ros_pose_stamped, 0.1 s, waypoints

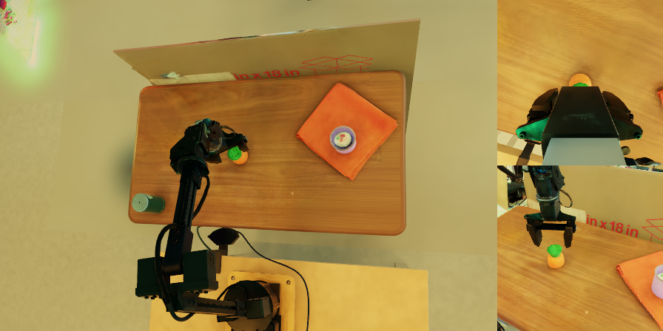R 304 53 66, 0 0 -100, 38 -93 0, 51. Camera 145 -252 879, 15 31 -94, 3 -95 -30
pose: {position: {x: 0.3039, y: 0.0532, z: 0.0660}, orientation: {x: 0.982, y: 0.191, z: -0.001, w: 0.002}}
gripper: {position: 0.0510}

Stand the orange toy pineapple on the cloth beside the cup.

pose: {position: {x: 0.3040, y: 0.0530, z: 0.0510}, orientation: {x: 0.982, y: 0.190, z: 0.007, w: 0.001}}
gripper: {position: 0.0516}
